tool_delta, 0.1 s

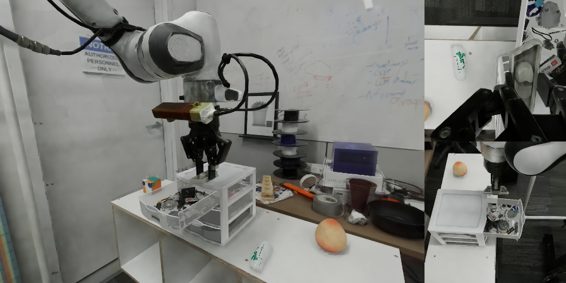R -22 174 489, -1 100 2, -81 -2 59, 34. Camera 396, -1 19 98, 100 3 0

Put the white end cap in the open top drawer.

R531570503502502507466
